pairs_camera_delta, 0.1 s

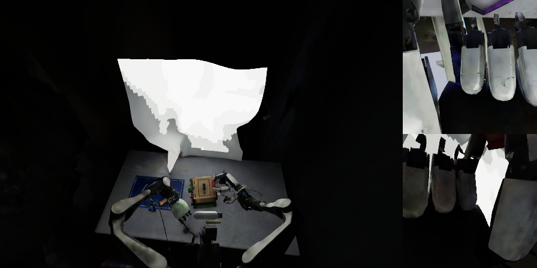R 79 315 1124, -95 -12 -28, 9 78 -62, 28, tips 43 99 69, 47 45 75, 26 76 6, 41 75 -7, 54 72 -21. L -143 484 1093, -43 80 42, 72 58 -37, 25, tips 45 -96 68, 45 -45 70, 25 -71 7, 30 -78 -18, 50 -69 -22. Camera 1209, 1 -64 -77

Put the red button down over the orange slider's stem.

R: position x=+0 y=+4 z=+5 rotation rx=-0.1 ry=+0.0 rz=+0.0 grip=-28 thumb thumb_x=+0 thumb_y=+0 thumb_z=+0 | L: position x=+0 y=+0 z=+0 rotation rx=+0.1 ry=+0.0 rz=-0.1 grip=+4 thumb thumb_x=+0 thumb_y=+1 thumb_z=+0 index index_x=+0 index_y=-1 index_z=+0 ring ring_x=+0 ring_y=+0 ring_z=+0
